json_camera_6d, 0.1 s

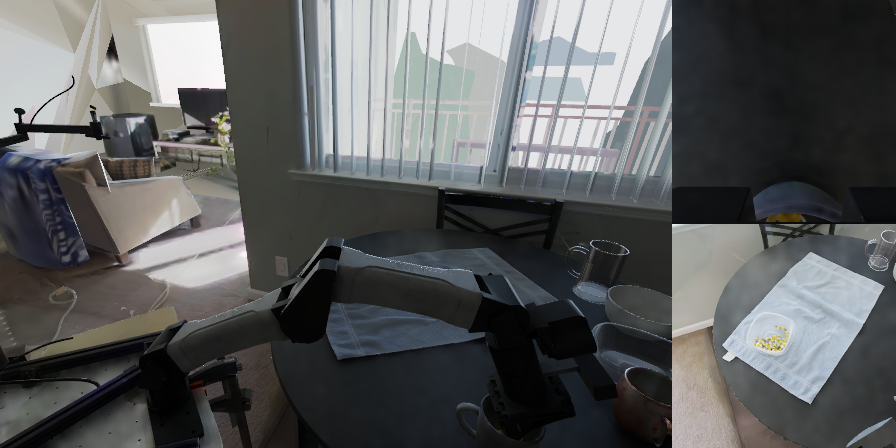R 271 329 546, 41 85 32, -12 40 -91, 12. Camera 587, 0 -92 -40
{"arm": {"position": [0.271, 0.329, 0.546], "rotation": [0.904, -0.333, -0.268, -0.121, 0.402, -0.907], "gripper": 0.012}}

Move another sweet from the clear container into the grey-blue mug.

{"arm": {"position": [0.272, 0.329, 0.546], "rotation": [0.903, -0.337, -0.269, -0.120, 0.402, -0.908], "gripper": 0.010}}
